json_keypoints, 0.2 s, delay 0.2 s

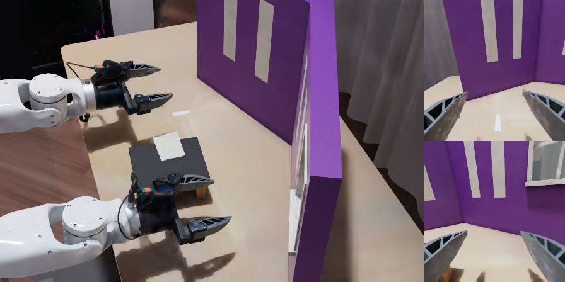R 474 -167 89, 99 6 -10, 5 -100 -7, 86. L 471 189 104, 99 3 -10, 2 -100 -5, 86. Camera 196 -908 1033, 24 67 -70, 94 -34 1
{"right": {"points": [354.6, -174.0, 102.0, 471.2, -114.4, 93.4, 476.3, -220.2, 85.6]}, "left": {"points": [352.2, 185.6, 116.1, 472.8, 136.0, 101.3, 470.2, 242.1, 106.1]}}

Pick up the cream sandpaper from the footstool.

{"left": {"points": [351.6, 185.6, 129.1, 465.7, 131.9, 102.3, 473.2, 225.3, 113.3]}}
